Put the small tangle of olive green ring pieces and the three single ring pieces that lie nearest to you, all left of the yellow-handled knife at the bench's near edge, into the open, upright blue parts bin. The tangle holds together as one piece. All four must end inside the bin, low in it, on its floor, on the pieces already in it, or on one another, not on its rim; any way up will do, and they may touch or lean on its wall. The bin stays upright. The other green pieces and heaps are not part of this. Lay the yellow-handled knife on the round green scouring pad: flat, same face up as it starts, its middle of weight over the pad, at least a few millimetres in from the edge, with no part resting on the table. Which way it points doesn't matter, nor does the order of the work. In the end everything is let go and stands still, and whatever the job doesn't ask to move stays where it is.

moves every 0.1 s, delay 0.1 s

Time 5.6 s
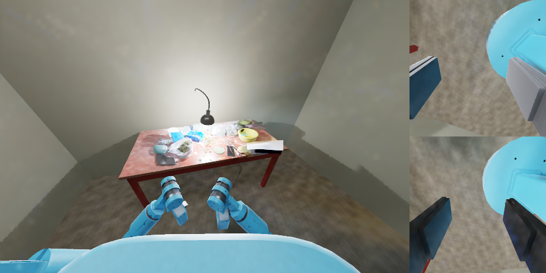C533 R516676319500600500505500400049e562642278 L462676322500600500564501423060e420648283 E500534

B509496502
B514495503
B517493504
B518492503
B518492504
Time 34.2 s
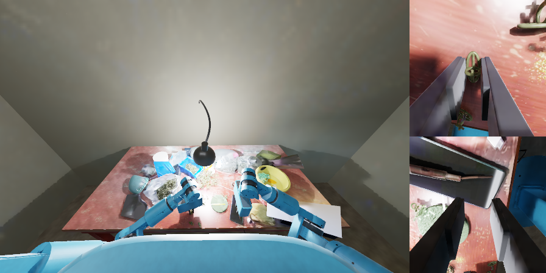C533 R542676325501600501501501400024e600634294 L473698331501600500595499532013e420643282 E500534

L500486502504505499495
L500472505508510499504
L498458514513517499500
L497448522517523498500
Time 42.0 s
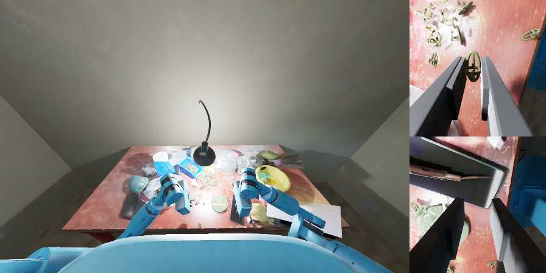C533 R542676325501600501501501400024e600634294 L473674338526595520530512405013e415647277 E500534

L490498565504468486500e485495513
L488498566504469487500
L490499566504469487500
L492498565504469486500e500492512
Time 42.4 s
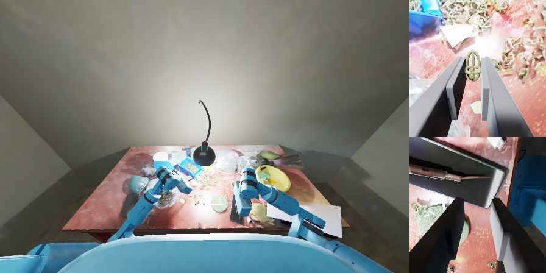C533 R542676325501600501501501400024e600634294 L469674367530587540572506431013e413644282 E500534

L493499564502479491500e490483530
L492499565501491497500
L494497565501496499500
L495498564e492458549
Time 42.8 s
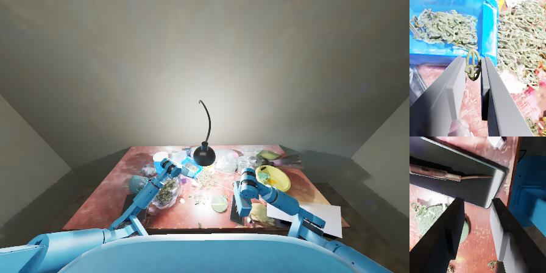C533 R542676325501600501501501400024e600634294 L466674394529583548585501448013e412635294 E500534

L500504551e492462541
L501511538
L508521520
L512524510
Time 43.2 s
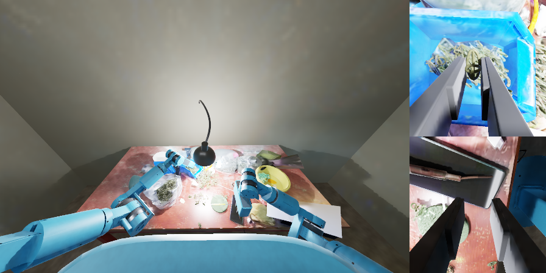C533 R542676325501600501501501400024e600634294 L468678412529582549586501448013e412623306 E500534

L511523504e503490508
L509517503e499490508
L503509502
L501502500
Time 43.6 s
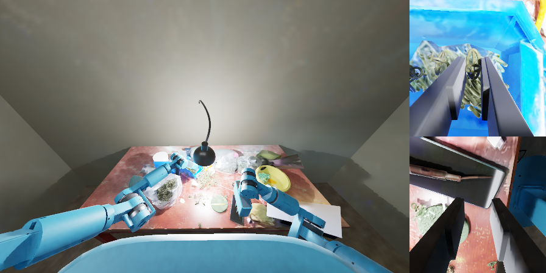C533 R542676325501600501501501400024e600634294 L471687412528583548586501448013e414620309 E500534

hold
hold
hold
L500500500500500500517
L499500500500500500517
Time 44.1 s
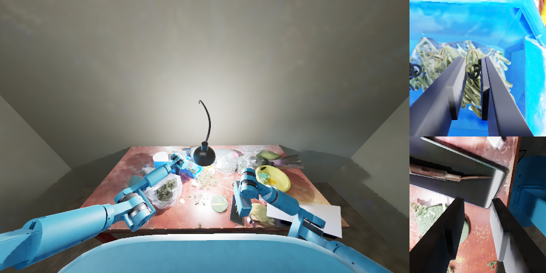C533 R542676325501600501501501400024e600634294 L471687413528583548586501448019e414620309 E500534

L499499500500500500510
hold
hold
hold
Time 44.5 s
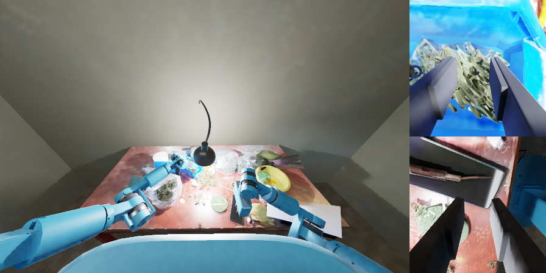C533 R542676325501600501501501400024e600634294 L471686413529583548586501448029e414620309 E500534

L494487498
L488475496
L485470484
L485469470e467519488
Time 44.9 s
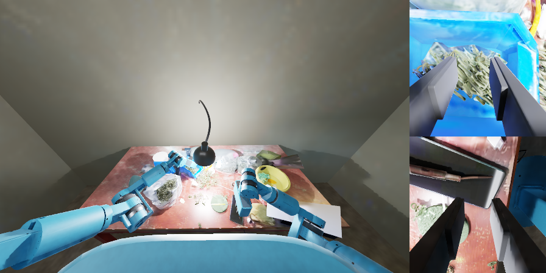C533 R542676325501600501501501400024e600634294 L468677409529583548586500448029e409624306 E500534

L491483452e468529476
L497497438
L505504432498498499500
L508504432496495499500
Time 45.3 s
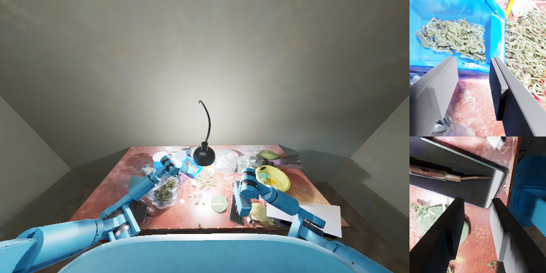C533 R542676325501600501501501400024e600634294 L466673385528583548587499450029e403636295 E500534

L514504433491485500500
L518504434486476500500
L525502435484474499500
L526503436484474499500e547502481
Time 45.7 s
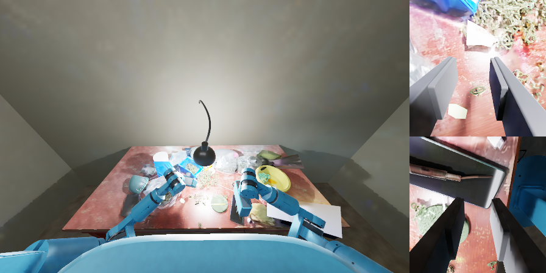C533 R542676325501600501501501400024e600634294 L472675358514591538598493480029e415644282 E500534

L527503436485474499500e542499482
L524502437485475500500
L523508440485475499500
L521515445485475499500
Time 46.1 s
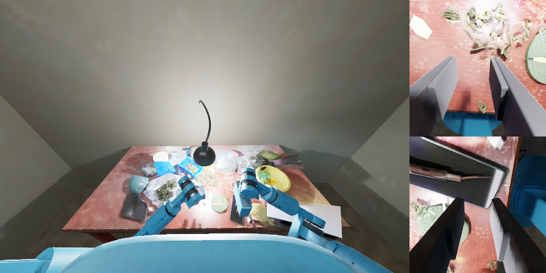C533 R542676325501600501501501400024e600634294 L482677331504598520597491522029e432644274 E500534

L515523456486479500500e502500497
L510528466488482500500
L505524478492486500500
L503518485494491500500
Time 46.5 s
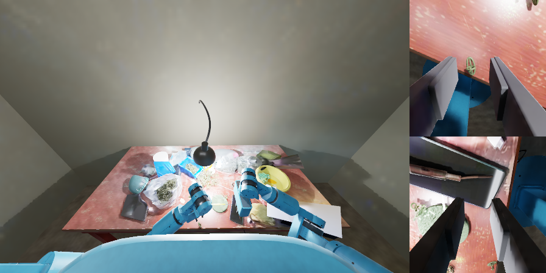C533 R542676325501600501501501400024e600634294 L487687316501600503587498549029e435644271 E500534

L501509493497496500500e496501502
L500502498e496500504
hold
hold
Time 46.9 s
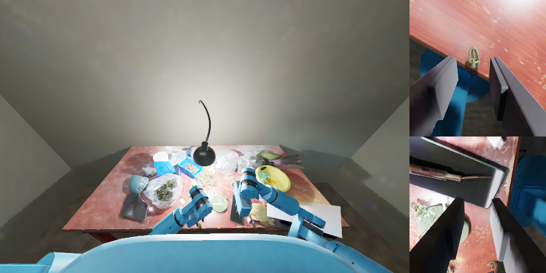C533 R542676325501600501501501400024e600634294 L487690314501600500585499553029e435645270 E500534

hold
L500508499500496501500
L501516498500492501500
L500517498500495501500
L499516499e489502504
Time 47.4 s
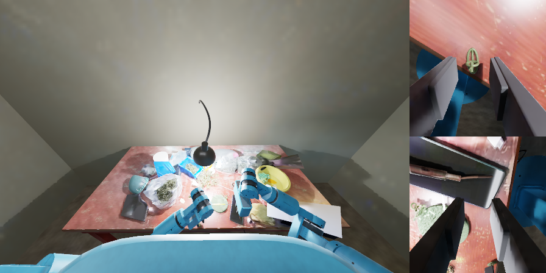C533 R542676325501600501501501400024e600634294 L488694314500600501581499558029e434646269 E500534

L499511500500500500494e488501508
L498505501500501500494
L500502500500500500489
L500501500500500500489
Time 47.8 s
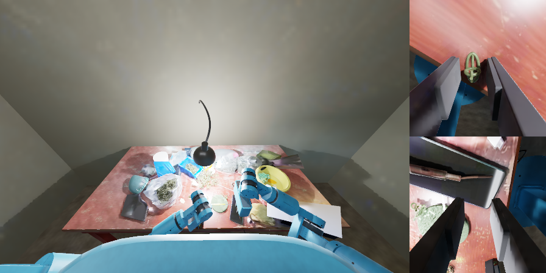C533 R542676325501600501501501400024e600634294 L487698314500600500581500559018e432646270 E500534

L500500500500500500490
L500499500500500500492
L500500500500500500493
L500500500500500500495
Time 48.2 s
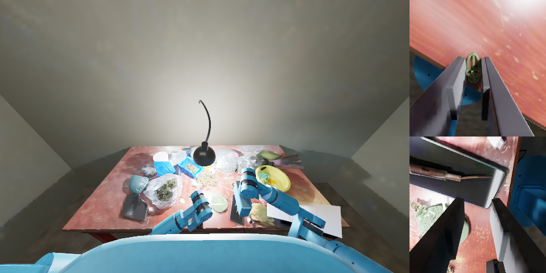C533 R542676325501600501501501400024e600634294 L487698314500600500581500559013e431646270 E500534

L499486502503505500495
L499472505506511500504
L497457514510518500500
L495447522514524501500
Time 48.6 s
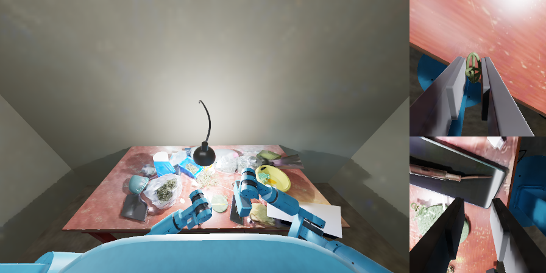C533 R542676325501600501501501400024e600634294 L487687316501600508589496545013e428645275 E500534

L489459540516527501500
L484473555516528500500
L478487563515526501500e462494525
L477495565514524501500e463496515
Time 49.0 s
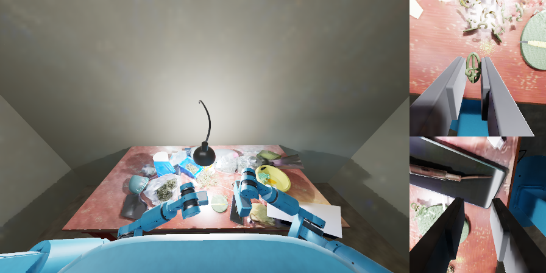C533 R542676325501600501501501400024e600634294 L482674337509595530600491501013e416641287 E500534

L478498564513523501500
L477498565514523501500
L476498565514523501500e462493510
L476498565514523501500e469494506
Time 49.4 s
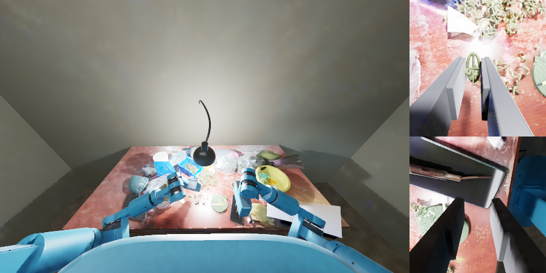C533 R542676325501600501501501400024e600634294 L472673364521587544593496463013e400637295 E500534

L482499564509516500500
L482499566506509501500
L489497567503504501500e506473527
L493498566e519469529
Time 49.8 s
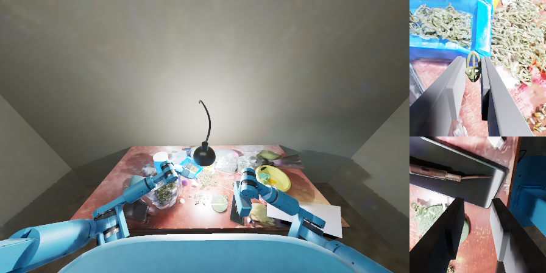C533 R542676325501600501501501400024e600634294 L465674392528583548585501448013e394629302 E500534

L499502553
L500509542
L503518528
L505523518
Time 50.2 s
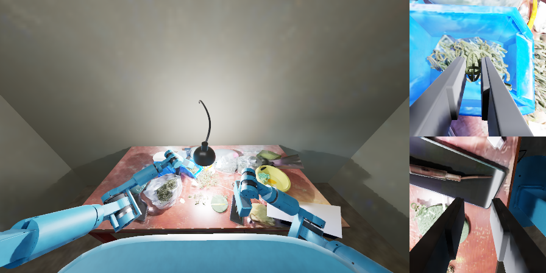C533 R542676325501600501501501400024e600634294 L466677411529583549585501448013e402620311 E500534

L505523510
L505518506
L503509503
L501502500
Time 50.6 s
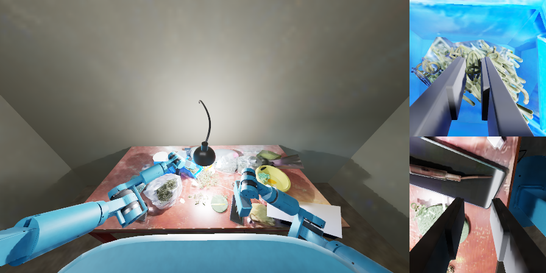C533 R542676325501600501501501400024e600634294 L467686414528583548586501448013e407617312 E500534

hold
hold
L500500500500500500517
L500500501500500500517
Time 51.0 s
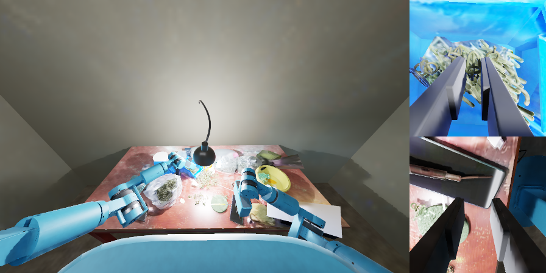C533 R542676325501600501501501400024e600634294 L467686414528583548586501448019e407617312 E500534

L500500500500500500510
hold
hold
hold
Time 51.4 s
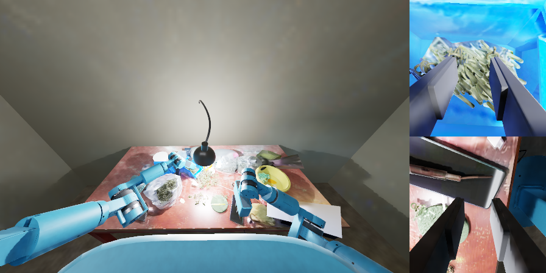C533 R542676325501600501501501400024e600634294 L467686414528583548586501448029e406617312 E500534

L498490498
L496480495
L490473488
L484470481
L478479477
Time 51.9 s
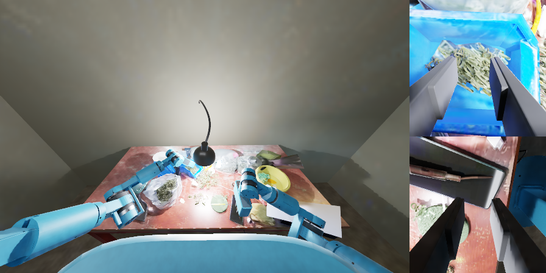C533 R542676325501600501501501400024e600634294 L464674409529583548586500448029e399620310 E500534

L475488474
L478495478
L483497483
L491498491
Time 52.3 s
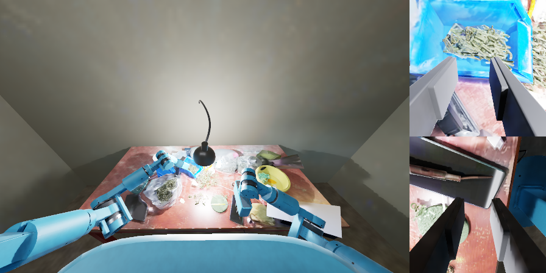C533 R542676325501600501501501400024e600634294 L455671399529583548585500448029e389625306 E500534

L497500498
hold
hold
hold
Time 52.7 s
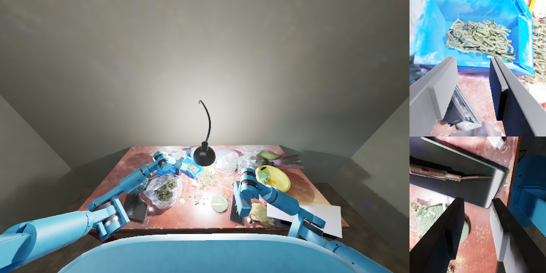C533 R542676325501600501501501400024e600634294 L455671399529583548585500448029e387626305 E500534

hold
hold
hold
hold
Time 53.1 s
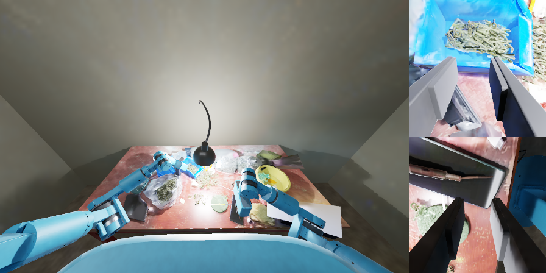C533 R542676325501600501501501400024e600634294 L455671399529583548585500448029e387626305 E500534

hold
hold
hold
hold
